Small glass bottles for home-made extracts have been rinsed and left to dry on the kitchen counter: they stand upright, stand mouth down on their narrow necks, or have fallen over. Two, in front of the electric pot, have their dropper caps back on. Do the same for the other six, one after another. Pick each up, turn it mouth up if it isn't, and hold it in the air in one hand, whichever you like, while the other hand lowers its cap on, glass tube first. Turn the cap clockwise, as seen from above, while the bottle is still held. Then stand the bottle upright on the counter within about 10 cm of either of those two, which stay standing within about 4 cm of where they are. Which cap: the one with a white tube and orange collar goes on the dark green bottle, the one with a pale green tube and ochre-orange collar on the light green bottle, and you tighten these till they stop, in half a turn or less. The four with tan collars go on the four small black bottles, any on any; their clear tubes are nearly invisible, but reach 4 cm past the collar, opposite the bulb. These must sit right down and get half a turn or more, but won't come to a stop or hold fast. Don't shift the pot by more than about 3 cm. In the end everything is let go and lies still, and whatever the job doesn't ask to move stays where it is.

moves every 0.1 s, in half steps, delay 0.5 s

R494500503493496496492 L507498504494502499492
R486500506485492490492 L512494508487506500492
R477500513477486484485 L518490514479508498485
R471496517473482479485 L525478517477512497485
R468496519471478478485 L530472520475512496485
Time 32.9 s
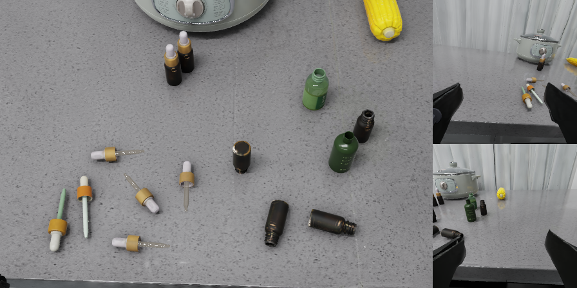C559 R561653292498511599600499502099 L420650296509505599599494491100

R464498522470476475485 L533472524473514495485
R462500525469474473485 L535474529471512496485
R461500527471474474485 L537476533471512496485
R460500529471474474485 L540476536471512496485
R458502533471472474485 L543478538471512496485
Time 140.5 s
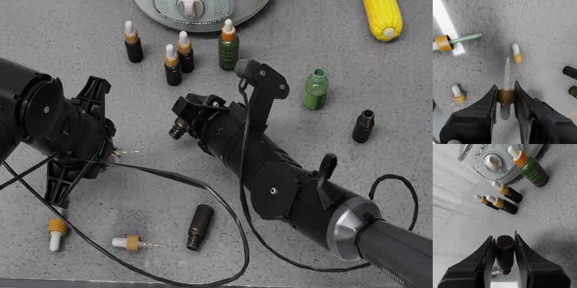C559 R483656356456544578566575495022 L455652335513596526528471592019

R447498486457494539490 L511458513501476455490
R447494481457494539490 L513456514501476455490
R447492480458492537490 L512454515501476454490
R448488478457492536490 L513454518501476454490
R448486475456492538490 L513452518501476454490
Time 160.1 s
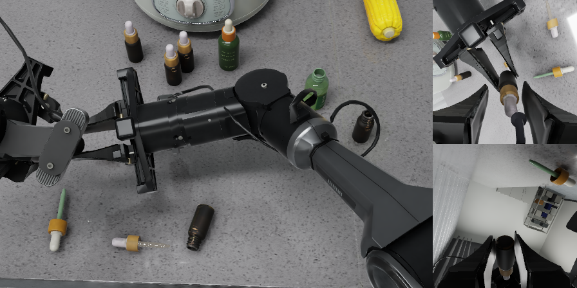C559 R447644334402517489517539409022 L446636331526588541455548425040

R504510509 L501494498480432465500
R502508505 L501494498471406451500
R501504503 L501496498468396445500
L501494498469394443500
R500504500 L503494499467394442500
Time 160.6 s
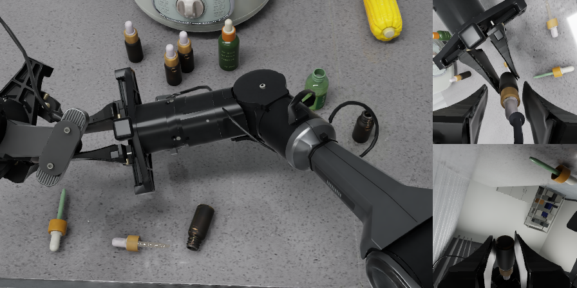C559 R447644334402516490516539409022 L446636331526588541456548424041

R498504499 L504494500469394443500
L504494500469394443500
L504494500469394443500
L503494499469394443500
L503494499469394443500
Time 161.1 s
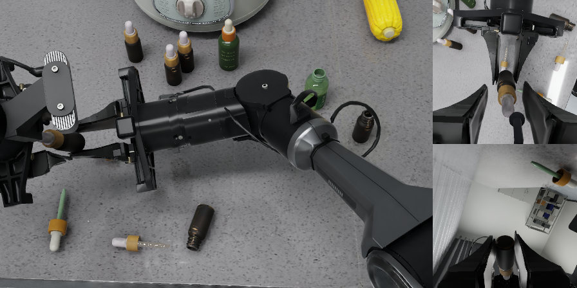C559 R448645335402517491515539409022 L446636330526588540525534409041

L504494502469394443500
L503494504491424461500
L502494505515452481500
L499492506533474497500
L499490511541480503500
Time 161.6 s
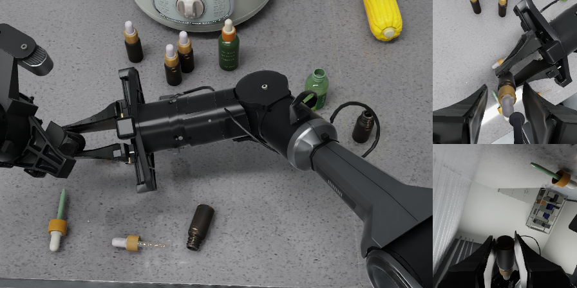C559 R448645335402517491515538409022 L447636330526588540587497451041

L498488512546484501500
L499486515550488499500
L501486516550494494495
L503482515551498493495
L506480514548502491500
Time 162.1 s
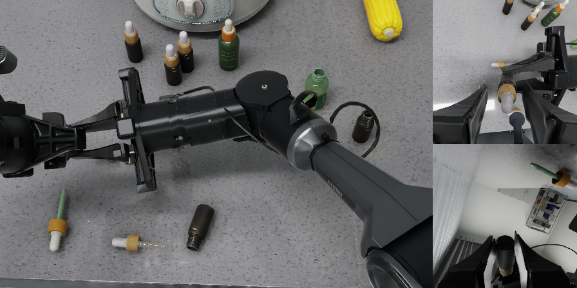C559 R448645335402517491515538409022 L447637330523583551597478492041

L509478514544504489500
L511478514533506492500
L510480512521506498500
L509480509513506500500
L509482509510506503500
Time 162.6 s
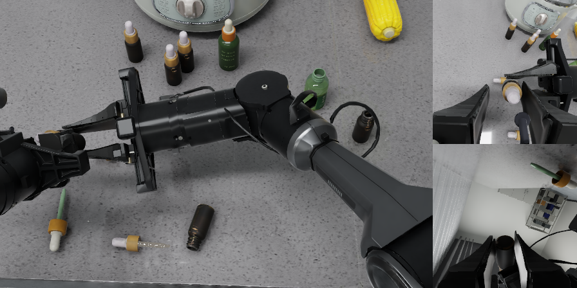C559 R448645335402517491515538409022 L446638331519565574597477495037

L508484506510506503500
L507484508510506503500
L508486506508504502500
L504490505505504503500
L503494504
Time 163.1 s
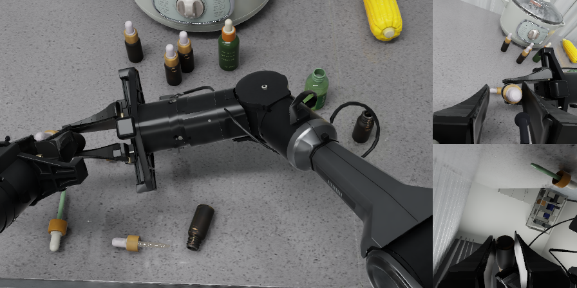C559 R448645335402517491515538409022 L446637331521554581596473492037

L504496502
hold
hold
hold
hold
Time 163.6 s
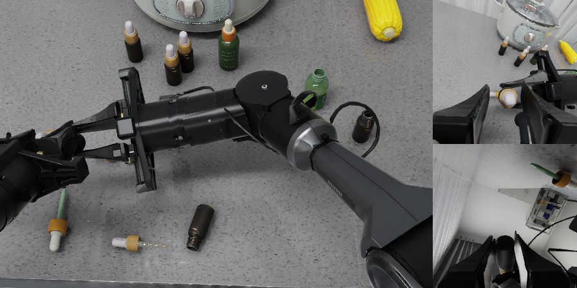C559 R448645335402517491515538409022 L446636332523551583596475489037

hold
hold
hold
L503510504
L503516506
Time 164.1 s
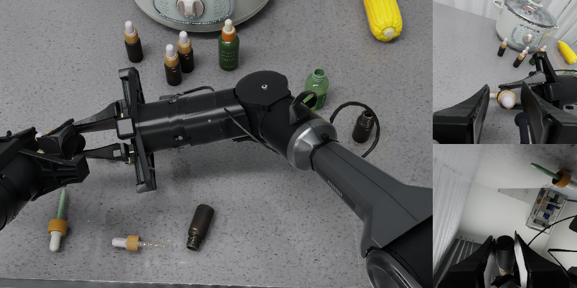C559 R448645335402517491515538409022 L447635332523550583596475488037

L505520507498500499500
L505522507
L504522505
L504520502498500499500
L501516498498500499492
L501512498499500502492
L499510497499500502485
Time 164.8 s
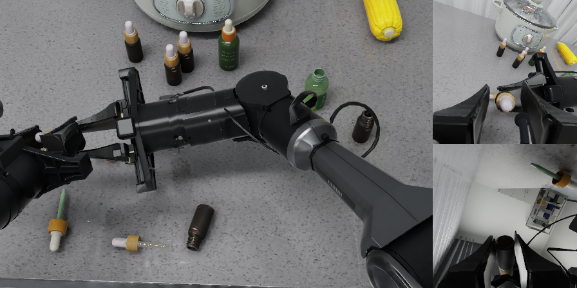C559 R448645335402517491515538409022 L448636334524550583596474489037

L499510497499500502485
L499510497498500504486
L502510496496502503487
L502508496497502501492
L501508498498502504492
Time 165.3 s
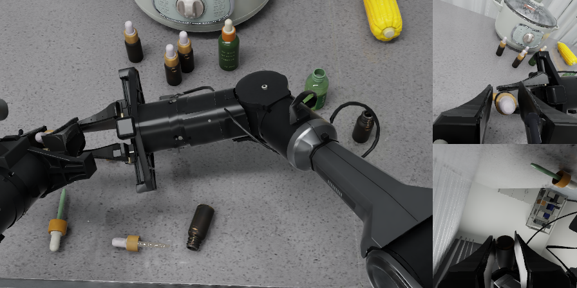C559 R448645335402517491515538409022 L448637334524550583596473489027

R502498501500500500516 L501506498499502502492
R502498501500500500516 L501506498
R500498500501500498511 L501504498
L499494502
L499490502
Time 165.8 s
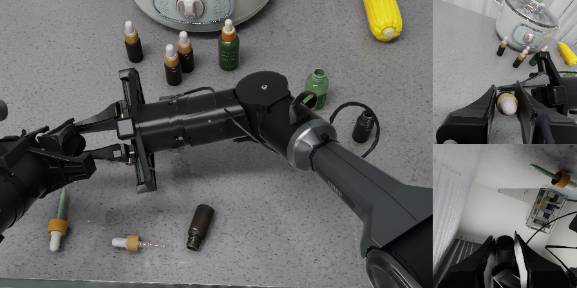C559 R448645335402517491515538409022 L448638334524550583596473489022

L499490502
R525494504 L496478503500498500490
R549490510504502500500 L491464504498498504490
R566496516512508495500 L498478530490498511490
R571508523522514489500 L505502556481500515490
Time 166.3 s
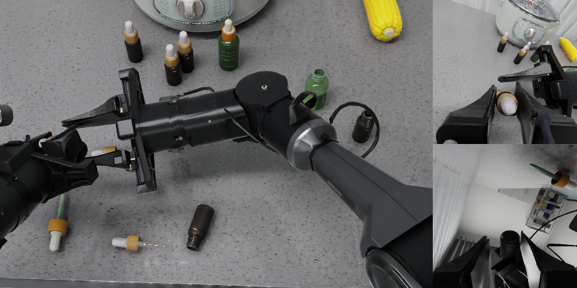C559 R448645335402517491515538409037 L448640334524552582596474488022

R554514521520512488500 L505516552481500515490
R545522521523514485506 L506524557480502517490
R543528522524516483506 L507522564480502517490
R544530523525516482500 L508520567482502518490
R546530524526516480500 L507522569480506517490
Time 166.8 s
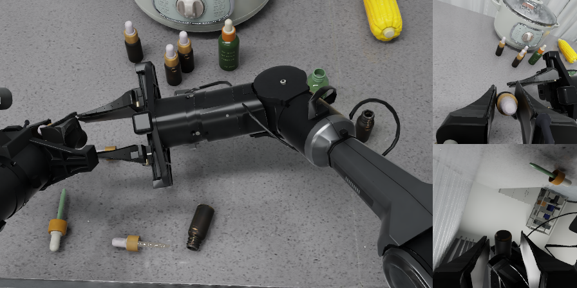C559 R454643336402518493514541410037 L449636337523554581596476488022

R546532524526516480500 L506520571480508517490
R546536524525516477500 L506518571480510517490
R548538525528516476500 L505516570482512513490
R550538526529518474500 L503516569485512512490
R546536524526516475500 L502508557488512510490
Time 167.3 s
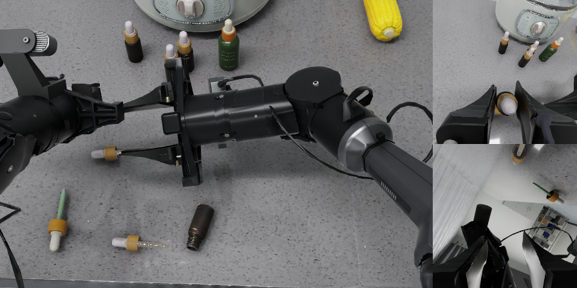C559 R463644339404526504511554416042 L453642351518567572598486488022

R550540526528516472500 L503504555489512508490
R554542526532516469500 L503502560490514506490
R544540523524514474500 L499490538494510503490
R546540524526514471500 L495494527496508500490
R552542527528516467500 L497496523496506498490
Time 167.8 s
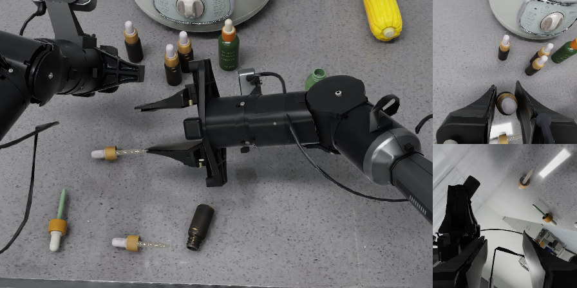C559 R470646341408536518512567427042 L455650368516578560598495481022

R558544528534518461500 L496502516
R558546528537518458500 L495504506
R556546527536516456500 L496496495
R554546526537514454500 L494486495506498497490
R556544527536514451500 L495476493506498497490
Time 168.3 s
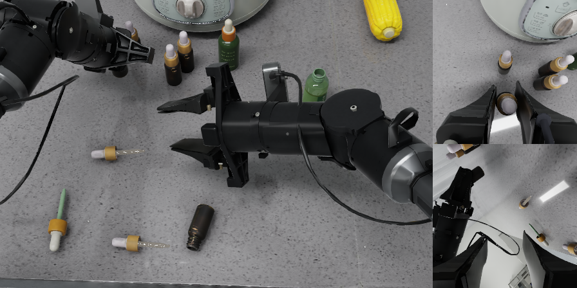C559 R477649343416543532516577438042 L457658380517583553596498473022

R558542528537514449500 L495468493506498497490
R558540528537514449500 L494466490504498497514
R558538528538514448500 L495466488502498496513
R560534528537516445500 L494466486502498496508
R561532529535516446500 L495464488
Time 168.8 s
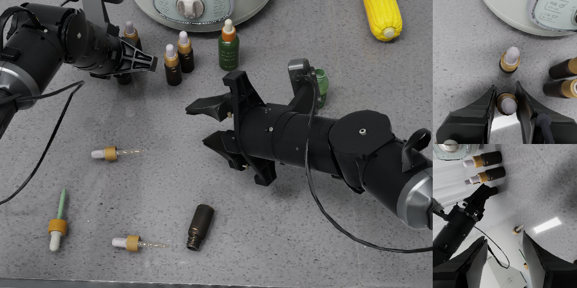C559 R487652347430550551528585454042 L457666383517584551596498471022

R560528531533516445500 L493446478
R560526531534514443500 L490428472
R562524532533514440500 L486414461
R562522532533516440500 L484412452
R550520526525512452500 L489436461
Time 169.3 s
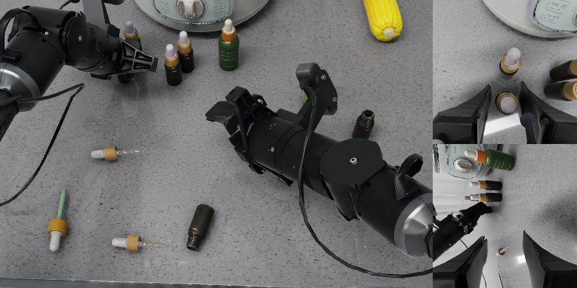C559 R494655349448554566547583470042 L457667383517584552596498471033

R547520527522510453500 L483464446495494502500
R547522527521510450500 L474486428493488505500
R547524527521510450500 L473494425494488508500
R549522527521512450500 L474500424498488508500
R549518527522512448500 L477508423499488506500
